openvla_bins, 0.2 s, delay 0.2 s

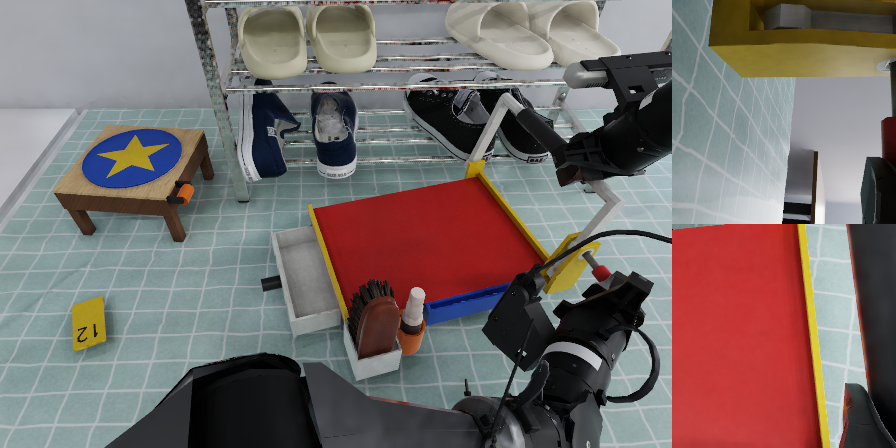R 298 -63 526, -8 27 96, 98 -14 12, 26. L 312 74 481, 66 -43 61, 17 -71 -68, 16. Camera 538, -1 -69 -72

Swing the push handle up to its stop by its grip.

128 128 128 128 128 128 66 129 129 128 128 129 131 0
